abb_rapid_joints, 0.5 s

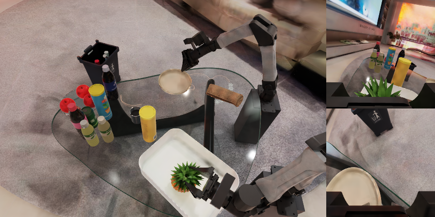R joints -22 115 71 -3 -13 21, 467 -382 30, 71 -4 -70, -45 -79 -41, 43. L joints 32 92 38 60 56 -18, 404 324 186, 91 -41 5, -41 -88 23, 43. Camera 440 590 869, 10 -61 -78, -99 -16 0
T_ROB_R: MoveAbsJ [-22.4,114.7,71.4,-3.1,-13.5,21.5], vmax, fine, tool0;
T_ROB_R: g_MoveTo 43.1;
T_ROB_L: MoveAbsJ [31.6,92.3,38.0,59.9,55.9,-18.0], vmax, fine, tool0;
T_ROB_L: g_MoveTo 43.4;

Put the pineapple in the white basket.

T_ROB_R: MoveAbsJ [-22.1,116.6,68.8,1.6,-14.0,21.5], vmax, fine, tool0;
T_ROB_R: g_MoveTo 42.8;
T_ROB_L: MoveAbsJ [31.6,92.3,38.0,60.7,55.4,-17.4], vmax, fine, tool0;
T_ROB_L: g_MoveTo 0.0;
